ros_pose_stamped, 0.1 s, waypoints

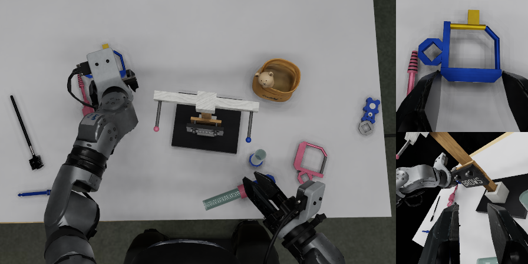R 189 -95 142, 78 61 -14, 37 -63 -68, 26. L 405 167 32, 62 19 -76, 29 -96 0, 58. Camera 109 0 1028, 18 0 -98, -1 -100 0
right_pose: {position: {x: 0.1894, y: -0.0949, z: 0.1418}, orientation: {x: -0.755, y: 0.036, z: -0.497, w: 0.427}}
right_gripper: {position: 0.0259}
left_pose: {position: {x: 0.4050, y: 0.1674, z: 0.0318}, orientation: {x: -0.927, y: -0.138, z: -0.344, w: 0.050}}
left_gripper: {position: 0.0582}

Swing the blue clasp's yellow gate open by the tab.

right_pose: {position: {x: 0.1614, y: -0.0945, z: 0.1453}, orientation: {x: -0.642, y: -0.043, z: -0.584, w: 0.495}}
right_gripper: {position: 0.0256}
left_pose: {position: {x: 0.3940, y: 0.1728, z: 0.0663}, orientation: {x: -0.906, y: -0.073, z: -0.416, w: 0.008}}
left_gripper: {position: 0.0173}
